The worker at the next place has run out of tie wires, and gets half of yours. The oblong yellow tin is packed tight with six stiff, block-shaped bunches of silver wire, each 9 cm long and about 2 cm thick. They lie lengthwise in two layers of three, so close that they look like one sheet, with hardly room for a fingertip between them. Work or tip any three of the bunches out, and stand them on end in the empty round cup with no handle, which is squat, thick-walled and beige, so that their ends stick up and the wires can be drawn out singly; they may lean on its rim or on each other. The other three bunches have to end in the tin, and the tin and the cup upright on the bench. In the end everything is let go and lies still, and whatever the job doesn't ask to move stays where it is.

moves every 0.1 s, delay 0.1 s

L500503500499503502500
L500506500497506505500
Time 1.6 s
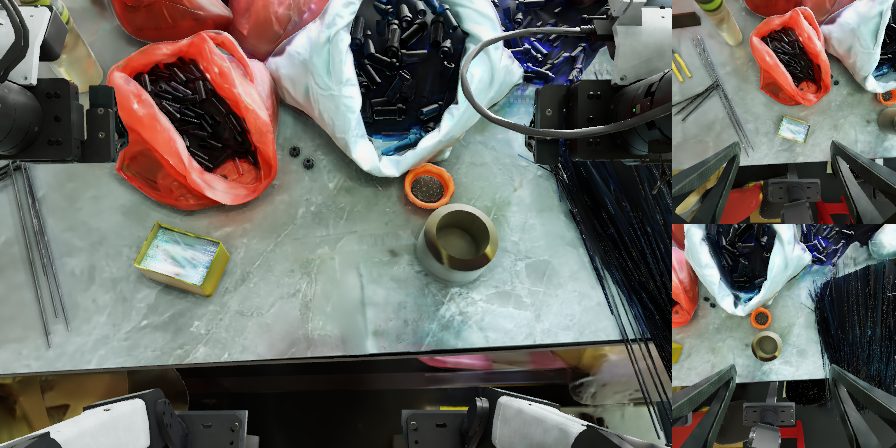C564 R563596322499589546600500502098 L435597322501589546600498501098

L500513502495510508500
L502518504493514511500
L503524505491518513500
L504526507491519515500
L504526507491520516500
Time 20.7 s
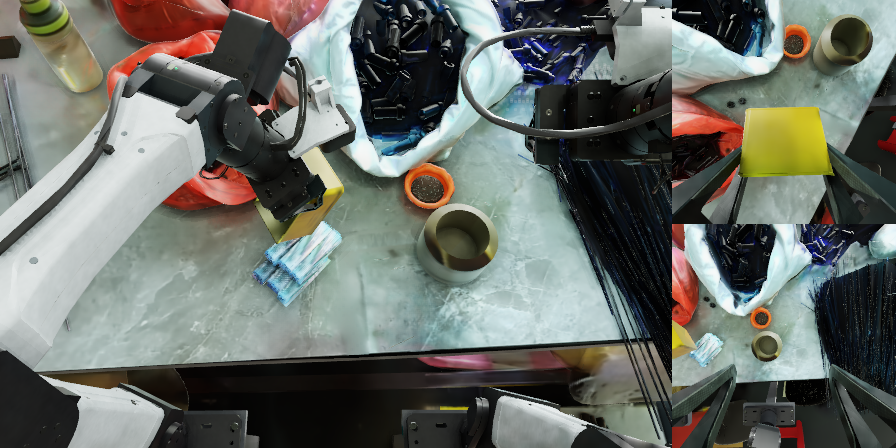C564 R563596322499589546600500502098 L491629328535591520548501412074

L458513478484515527490
L458512479485515528490
L457513480486515528490
L457513482487516528490
L457516483489516528490
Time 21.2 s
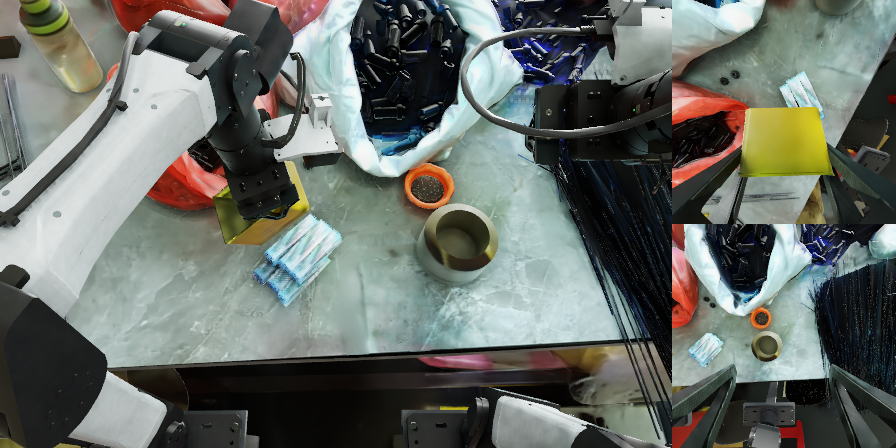C564 R563596322499589546600500502098 L481631325512599508531504405074

L457518483490517528490
L457521482491517528490
L456526480491517529490
L454529476491517529490
L455527476493518529490
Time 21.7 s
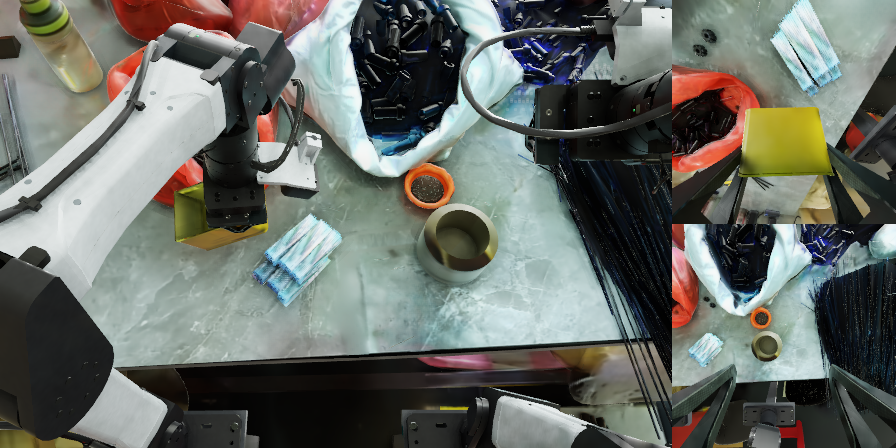C564 R563596322499589546600500502098 L469637322485599504512506401074

L457528478496518527490
L460528481498518525490
L470519488499513519490
L478519492498509514490
L485519495498505510490
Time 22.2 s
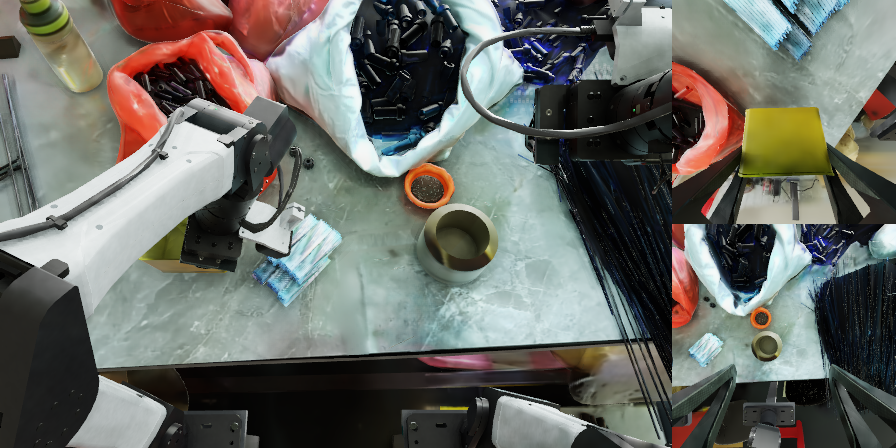C564 R563596322499589546600500502098 L458649316463593506493504400074

L486523490496504508490
L488520489495503507490
L488519489494502507490
L489517490494502507490
L488518489492501508490
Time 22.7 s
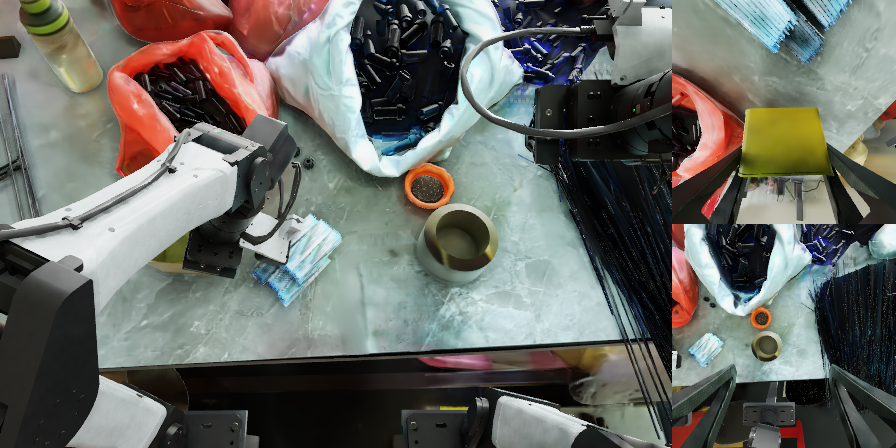C564 R563596322499589546600500502098 L457655316461592510490507401074

L487517487491501508490
L487516487491501508490
L486515486491501508490
L486515485491501508490
L486514485491501508490
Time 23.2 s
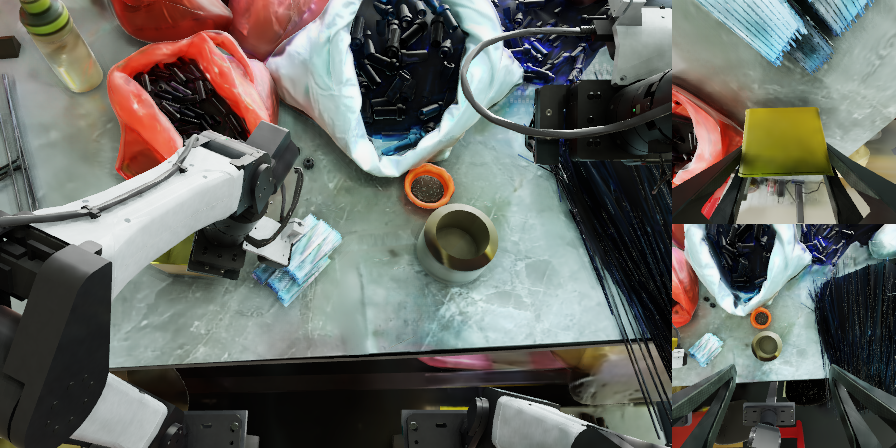C564 R563596322499589546600500502098 L457659317461592510490507401074

L486511484491501508490
L487509485491501507490
L487509484491501507490
L488509484491501507490
L488509484491501507490
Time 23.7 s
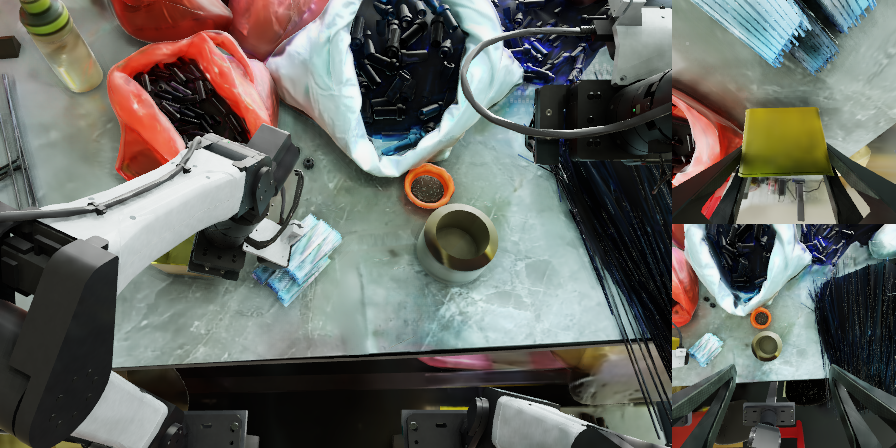C564 R563596322499589546600500502098 L456660317459591510489506401074

L490508485492501505490
L493505487493500503490
L496502490495500501490
L498500494497500500490
L499500497
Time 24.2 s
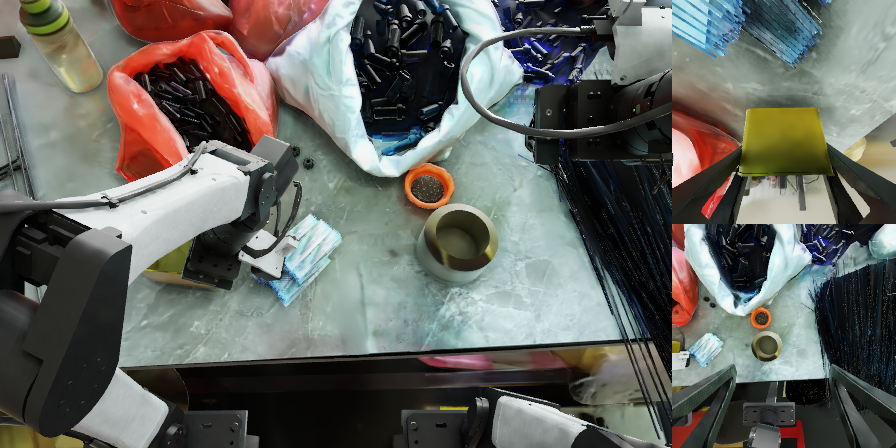C564 R563596322499589546600500502098 L453662314454589505488500401074

hold
hold
L500499500500499500526
L500499500500499500526
L500499500500499500523
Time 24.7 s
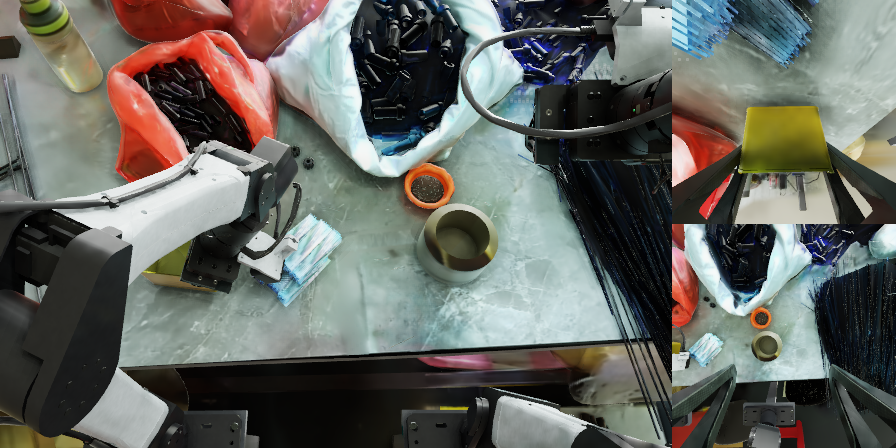C564 R563596322499589546600500502098 L454662313455589504488498401086

L500499502
L500499502
L500499502
L497490496498500502500
L494480489495500503500
L498466489495496502500
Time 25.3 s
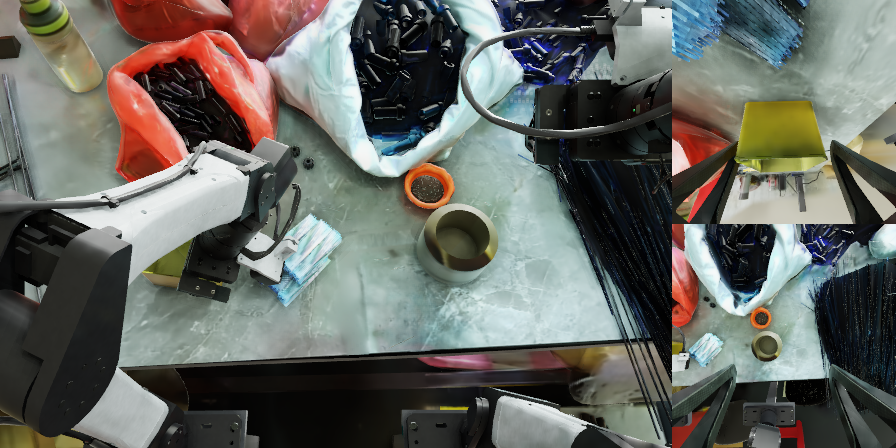C564 R563596322499589546600500502098 L453662312455589502488496401098

L503455492498492501500
L516457501504485497500
L526466505507480494500
L534482505505476493500
L539495504502475493500
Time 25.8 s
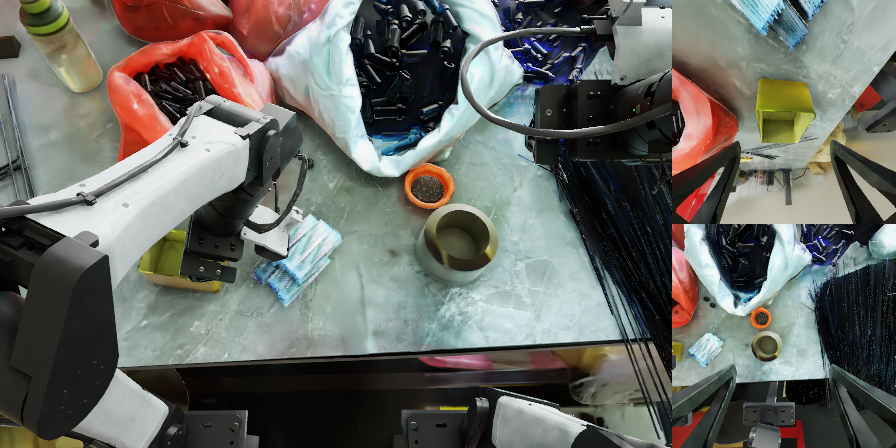C564 R563596322499589546600500502098 L457649314456590498502498400098

L541504503500474494500
L541504502500474494500
L542502503501473494500
L542501504502473494500
L542502504502473494500
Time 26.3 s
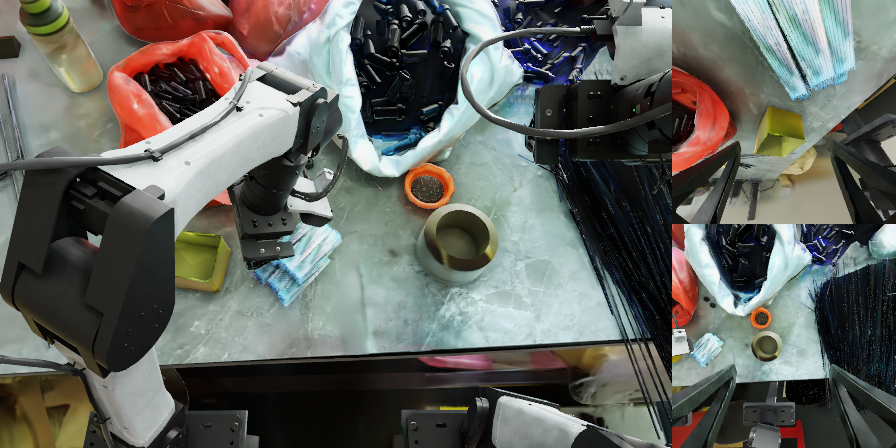C564 R563596322499589546600500502098 L471650318464593488528499404098

L542503504502473494500
L540503503502474495500
L537503503502477496500
L531502501502481497500
L526502501502485497500
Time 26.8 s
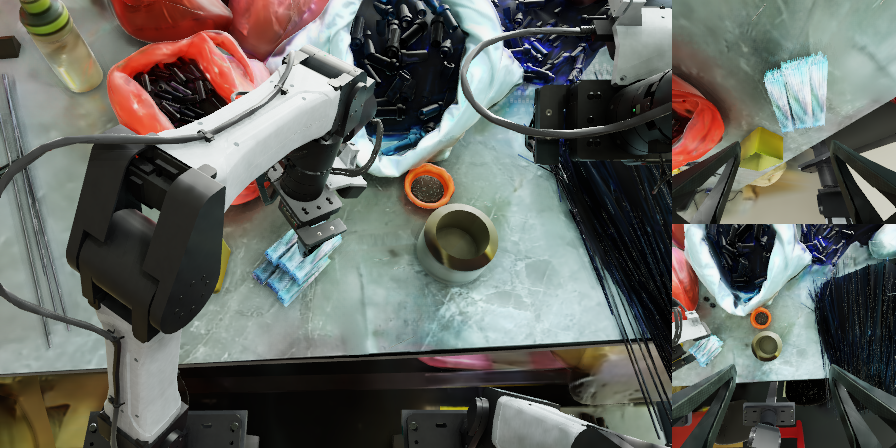C564 R563596322499589546600500502098 L487651322476595482558499419098

L521501501502489498500
L519501503502492498500
L517501503501494498500
L516501502501495498500
L515501501501496498500
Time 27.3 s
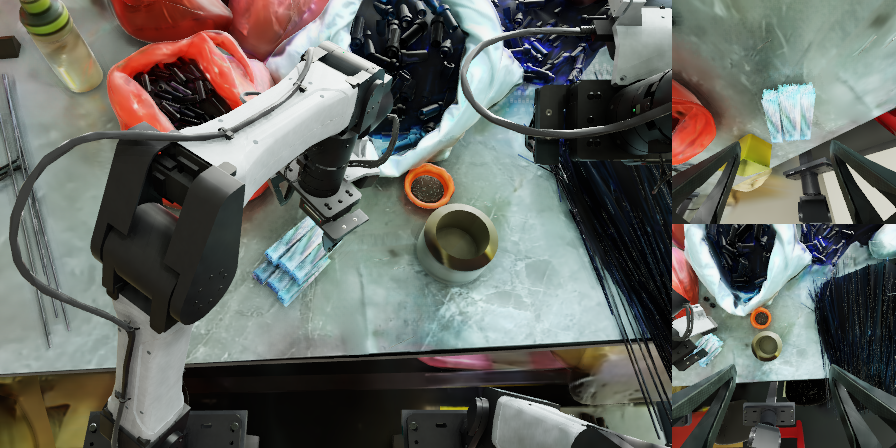C564 R563596322499589546600500502098 L492652323480596482567500426098

L515501501501497499500
L515501502501497499500
L512501502
L508500500
L506500499
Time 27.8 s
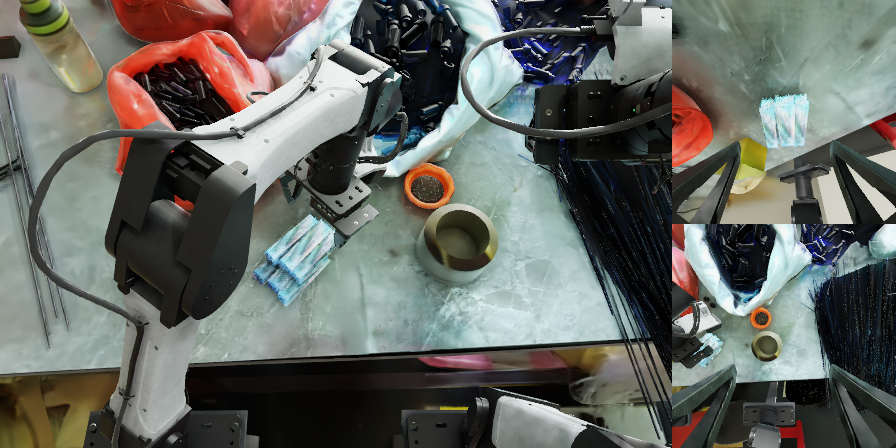C564 R563596322499589546600500502098 L496653324482597482571500430098

L506499499
L506499499
L506500499
L505500500
L504501500
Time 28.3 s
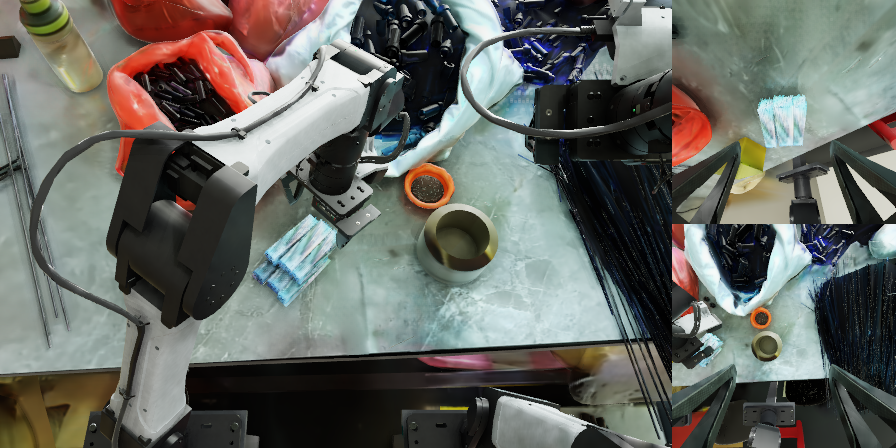C564 R563596322499589546600500502098 L496652324482597482571500430098

hold
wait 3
L501508503
L502516507
L501528507499499502500
L500537508498499503500
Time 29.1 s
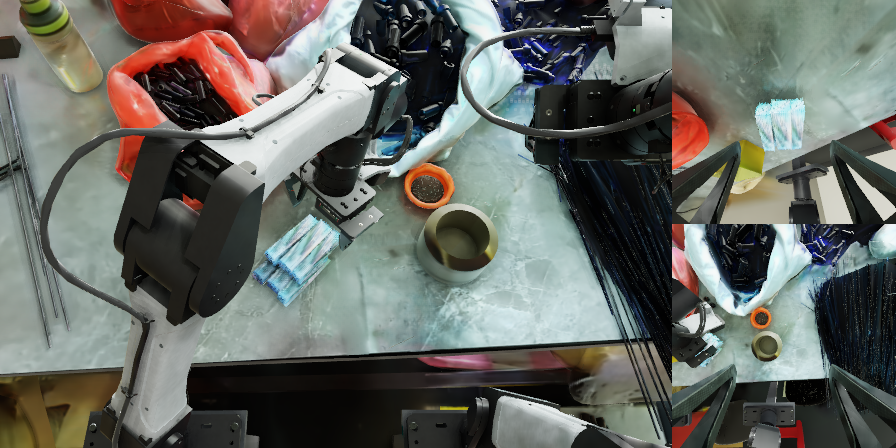C564 R563596322499589546600500502098 L497654324482597481571500430098

L498536506497499504495
L496532504497499504495
L495521502498499503494
L496512503
L496506502
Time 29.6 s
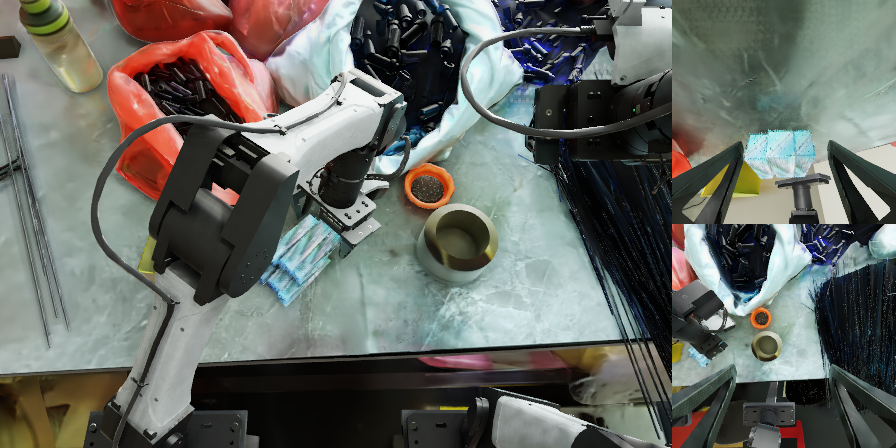C564 R563596322499589546600500502098 L498666325478594475572499430092

L496504502
L496504502501500501460
L496504501500500501460
L496504501500500501460
L496503500500500501460
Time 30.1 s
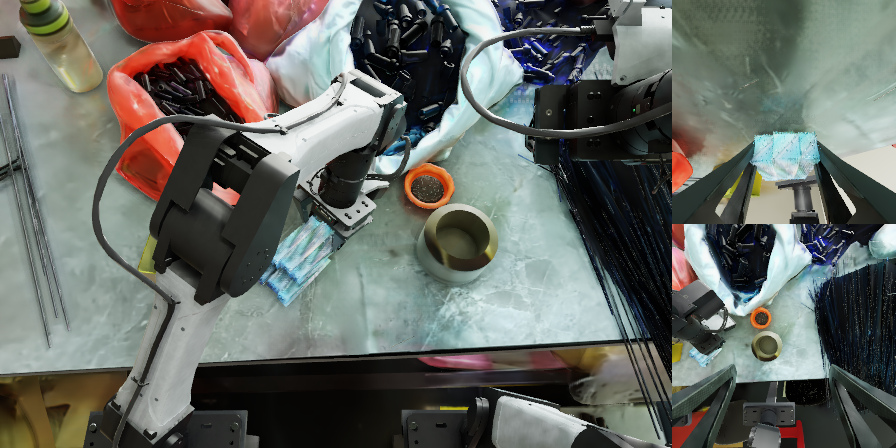C564 R563596322499589546600500502098 L498666325478594476572499430061

L496503501500500501460
L497503500500500500460
L494493497499501501490
L490482494498503503490
L491468500505508500490
L492454507512512498490
L490438506517517496490
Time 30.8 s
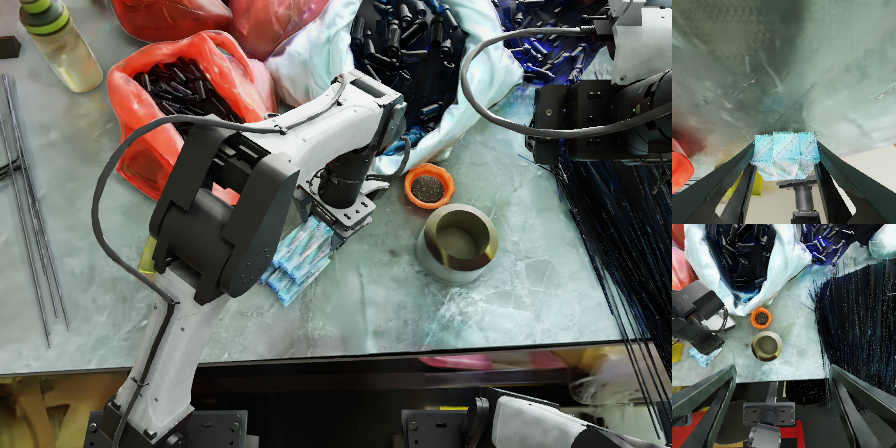C564 R563596322499589546600500502098 L498666325477594476571499430061

L491426505521519493490
L490424502523520492490
L490430501523521492490
L488442501522521491490
L487451503523521490490
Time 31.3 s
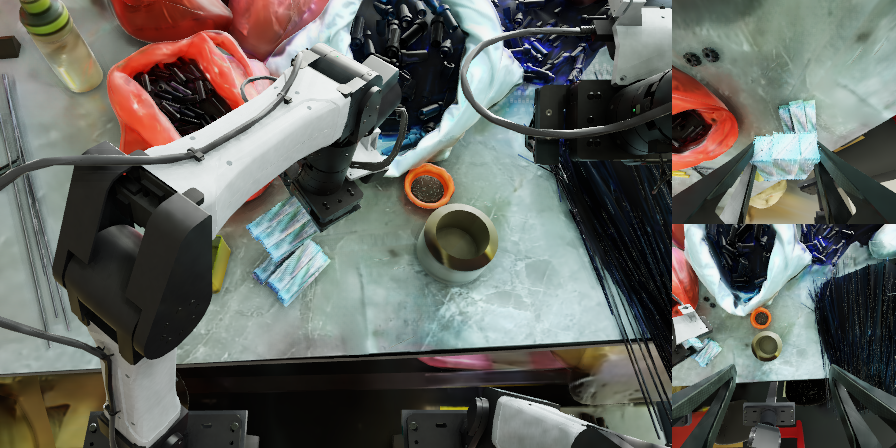C564 R563596322499589546600500502098 L493646326484599502556511418061

L481458501523522488490
L476460501525522487490
L471463500525521485490
L472464498525522483490
L486470503521518486490
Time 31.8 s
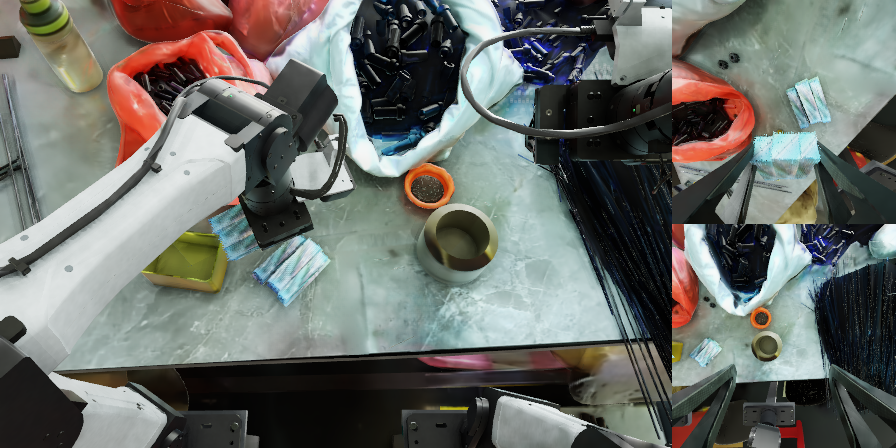C564 R563596322499589546600500502098 L481637319500597522539521410061

L490470502520519485490
L490471501521521483490
L483471495522523479490
L479466492524523478490
L495467499522521483490
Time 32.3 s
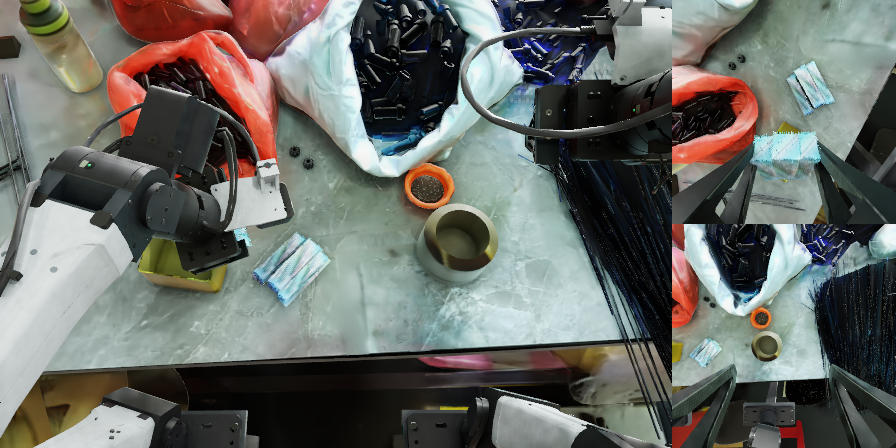C564 R563596322499589546600500502098 L469635314518593532531525408061

L500475505520516487490
L501483507518512490490
L494486508517506491490
L491483511518504494490
L496479514518505495490
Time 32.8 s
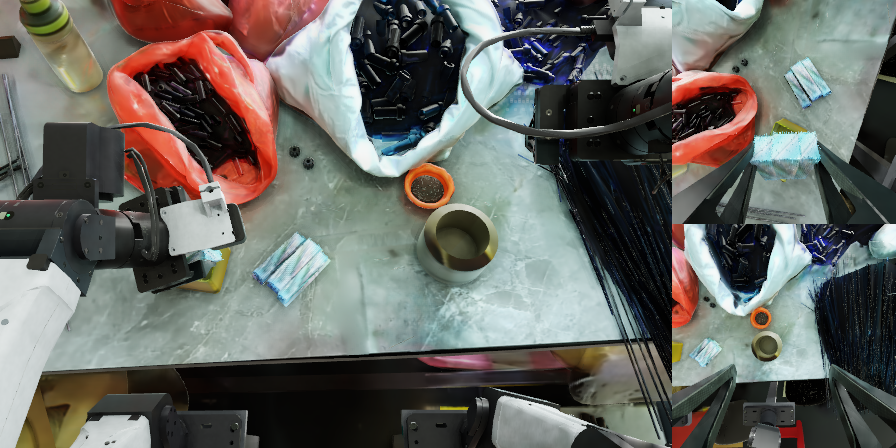C564 R563596322499589546600500502098 L461635309533587537529528408061

L498478515518505495490
L499479514517504496490
L499479513517504496490
L500478513516504496490
L501477514516504497490
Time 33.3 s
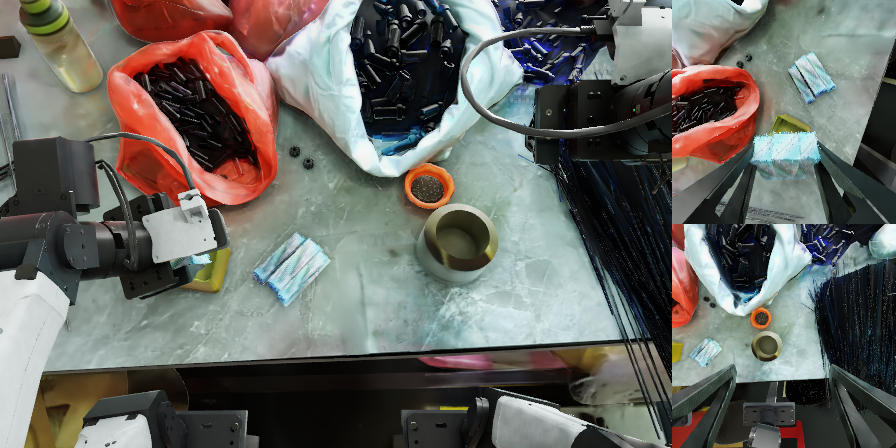C564 R563596322499589546600500502098 L456637309535584541532530410061

L502478514516504497490
L502479514516504497490
L502478514515504498490
L503476514515504498490
L505475515515505498490
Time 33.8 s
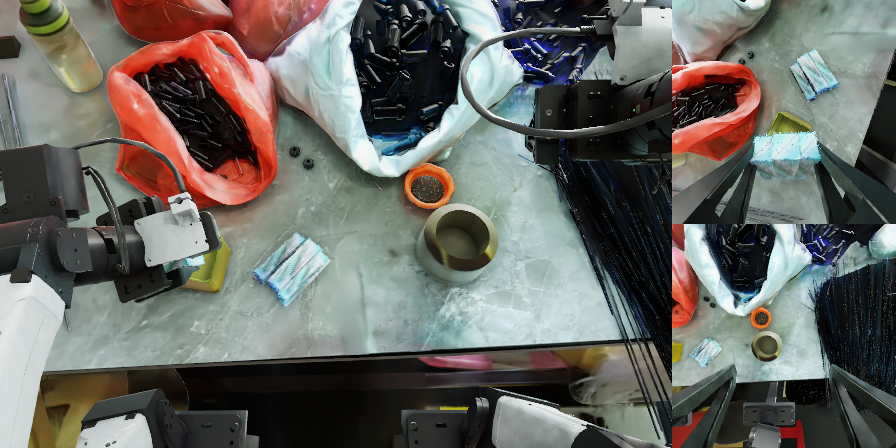C564 R563596322499589546600500502098 L455638309536583542534530411061

L505476515515505498490
L505476515515504498490
L505476514515504498490
L504478513513504499490
L503483510510503499490
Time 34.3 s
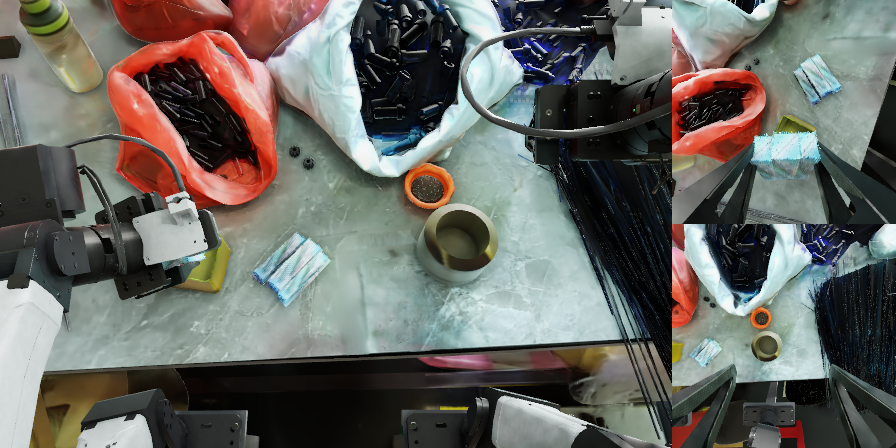C564 R563596322499589546600500502098 L455635310538580547532536412061

L501489508506502500490
L500492506504500500490
L499493504
L499496502
L499498501
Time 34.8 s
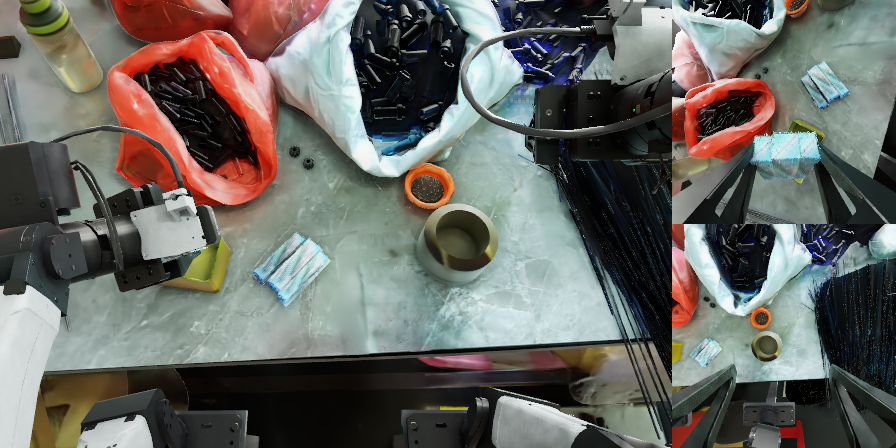C564 R563596322499589546600500502098 L456632312539576551531541414061

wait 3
L499505503501500501490
L498509506503500501490
L498519506
L499531503
L500539499
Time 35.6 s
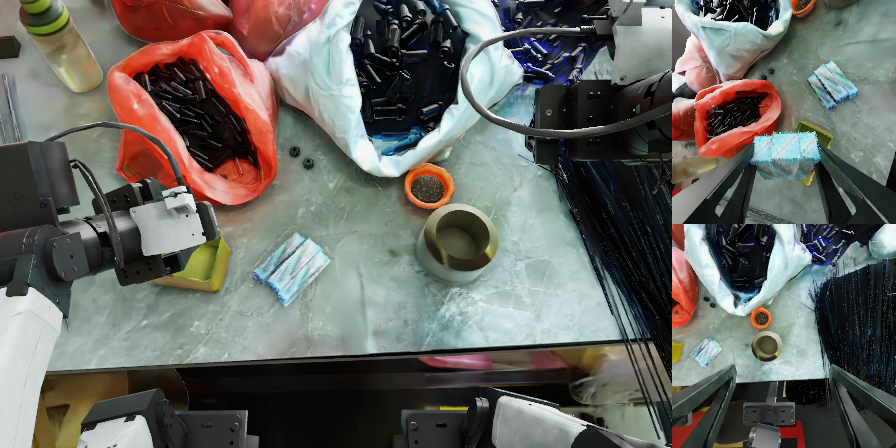C564 R563596322499589546600500502098 L456632315539574554530546416061

L499540499
L499537498498502502490
L499536496496503503490
L499533490491508504490
L500532484486512505490
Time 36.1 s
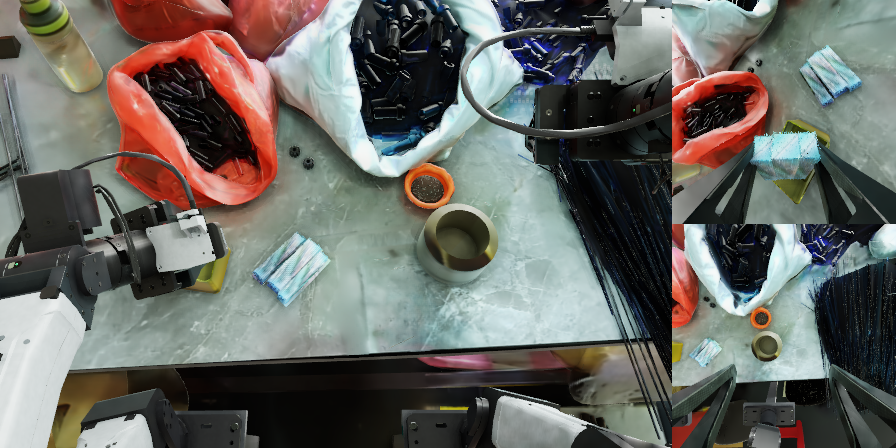C564 R563596322499589546600500502098 L456645314539576552529543415061

L498528483482515506490
L497521483479517507490
L495514486479518507490
L493513485478519507490
L493515482476520506490
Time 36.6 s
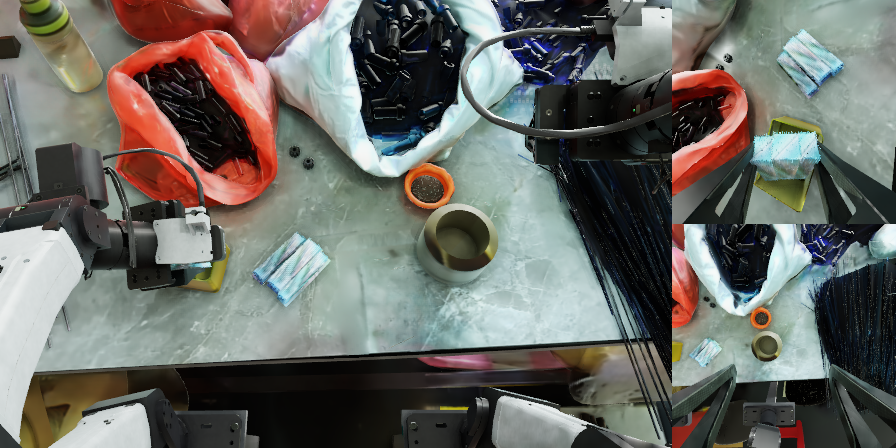C564 R563596322499589546600500502098 L454651314542585531511529405061

L493516479474520506490
L494514479476516504490
L496512479480512503490
L498510477482509502490
L499510477482508502490
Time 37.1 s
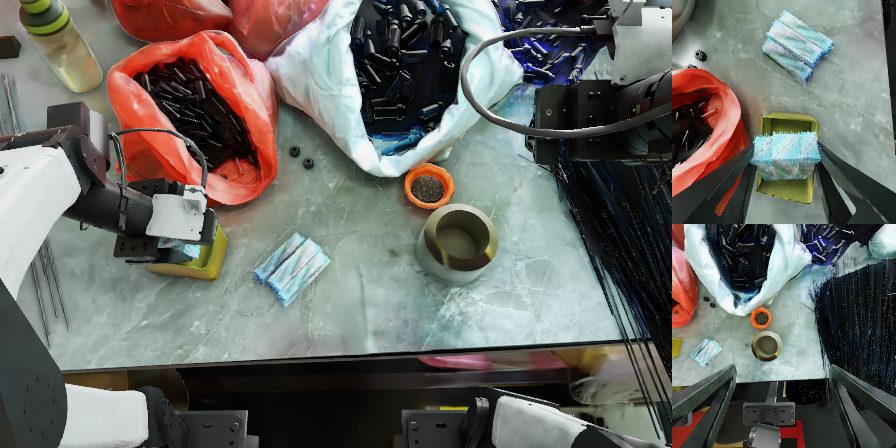C564 R563596322499589546600500502098 L451653318541591512493516402061

L499510479482507502490
L500510479482507502490
L501509476484505501490
L502508473485504501490
L504507471486503501490
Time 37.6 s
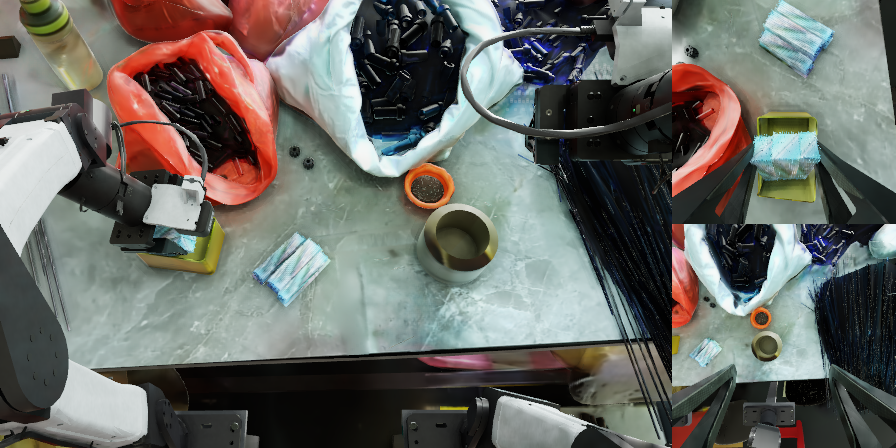C564 R563596322499589546600500502098 L449654321540592505487511401061

L504507471486503501490
L504507471486503500490
L504507471486502500490
L504506473487502500490
L504505476488501500490
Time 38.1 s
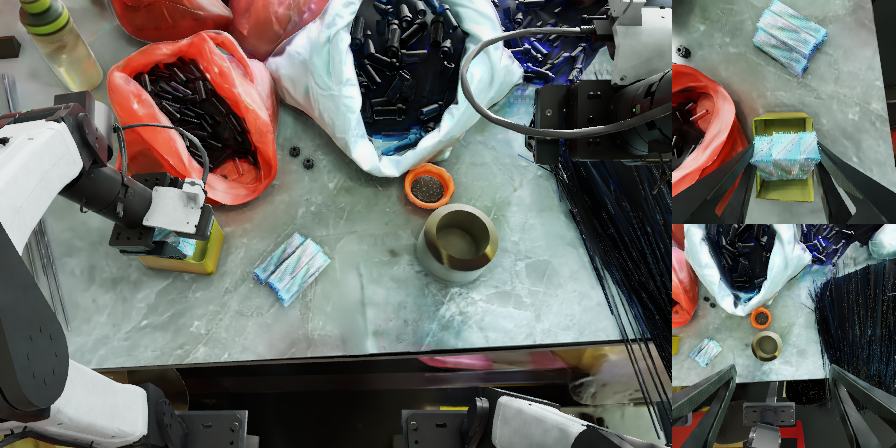C564 R563596322499589546600500502098 L449654319539592502486508401061

L503504480490501499490
L502503485492500499490
L502502490495500499490
L501501494
L500500498
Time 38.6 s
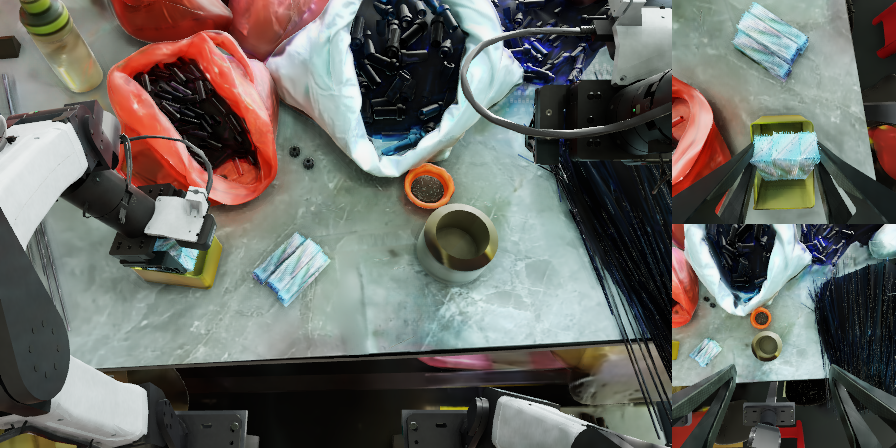C564 R563596322499589546600500502098 L450655314539592493485499401061

hold
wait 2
L498499501
L496499500501501500490
L495499502
L493499503501499500490
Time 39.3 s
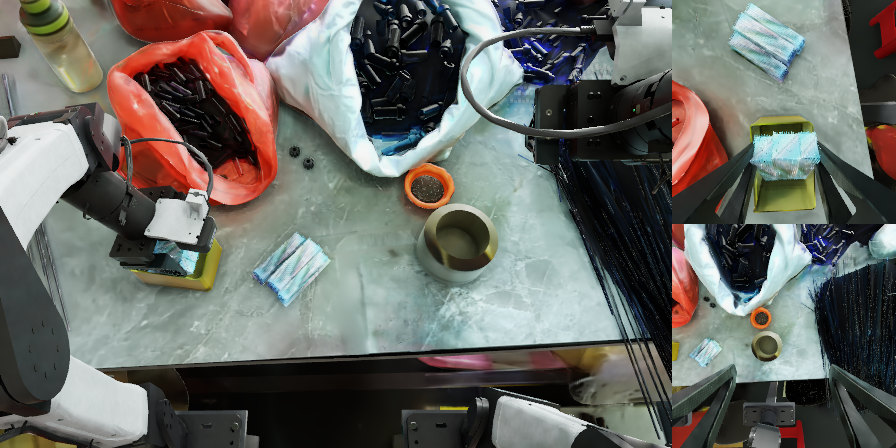C564 R563596322499589546600500502098 L450656313539592492483498401061

L494499503
L495499504
L497499503500499500514
L497499503500500500514
L497499504501500500513
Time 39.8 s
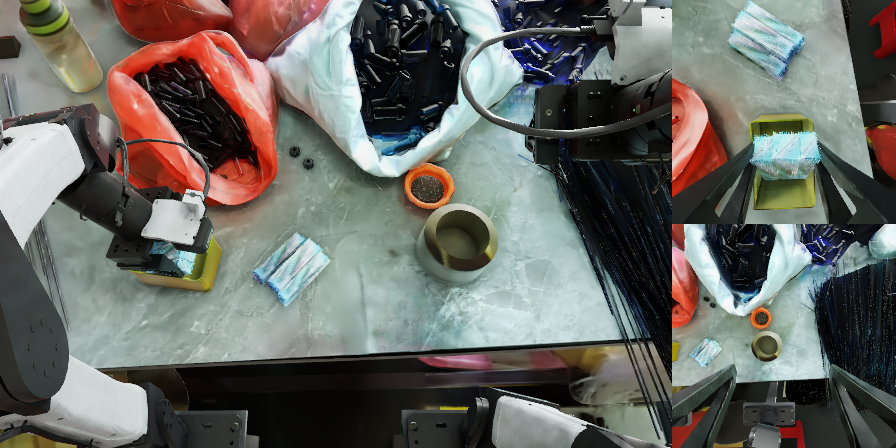C564 R563596322499589546600500502098 L449656313539592492484498401061

L497500505
L497501505
L498501504
L500491496497499500500
L503481488493499499500
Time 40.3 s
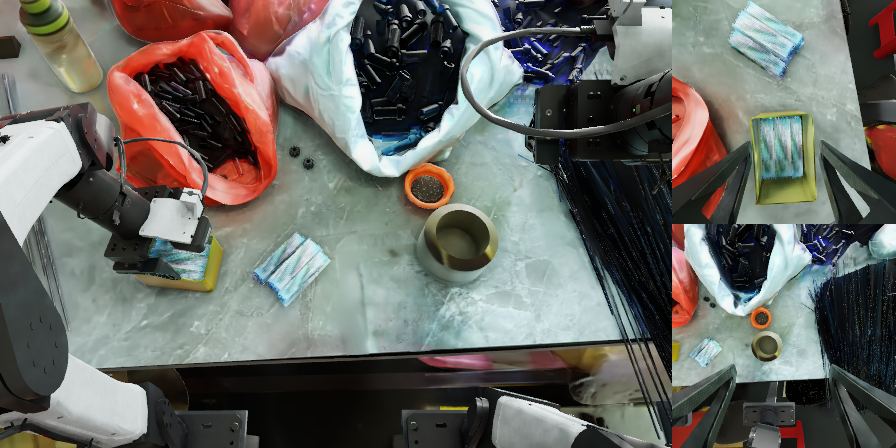C564 R563596322499589546600500502098 L449655313539592491484498401073

R503499500501497500500 L503477496495492503500
R505499501501495500500 L503477506499485508500
R513498501501495500500 L509483511502480513506
R519497502502496500500 L516486513504477516506
R523497502502497501500 L522494511503475518506
